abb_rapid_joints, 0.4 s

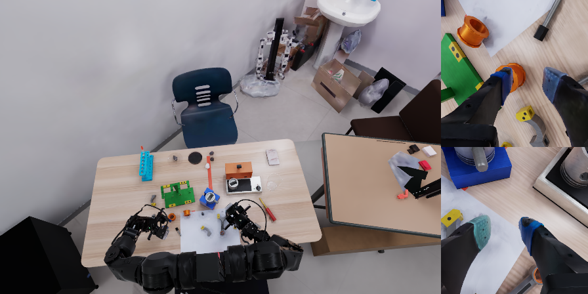R joints 6 38 -58 83 26 -15 -5, 275 -90 56, 71 36 -61, 55 -82 15, 27. L joints -24 -55 59 58 50 -14 -50, 236 222 45, 11 -56 -82, -72 52 -46, 28. Camera -42 -37 1251, 50 -3 -87, -11 -99 -2
T_ROB_R: MoveAbsJ [6.0,38.2,-58.2,83.0,26.5,-14.7,-4.7], vmax, fine, tool0;
T_ROB_R: g_MoveTo 27.3;
T_ROB_L: MoveAbsJ [-24.0,-54.9,59.2,57.8,49.5,-14.0,-49.6], vmax, fine, tool0;
T_ROB_L: g_MoveTo 28.2;

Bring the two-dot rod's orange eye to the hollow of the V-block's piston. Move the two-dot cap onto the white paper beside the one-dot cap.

T_ROB_R: MoveAbsJ [3.6,34.8,-55.3,92.4,23.6,-29.3,-26.2], vmax, fine, tool0;
T_ROB_R: g_MoveTo 28.0;
T_ROB_L: MoveAbsJ [-12.3,-57.7,51.6,60.6,34.8,-7.6,-40.5], vmax, fine, tool0;
T_ROB_L: g_MoveTo 29.5;
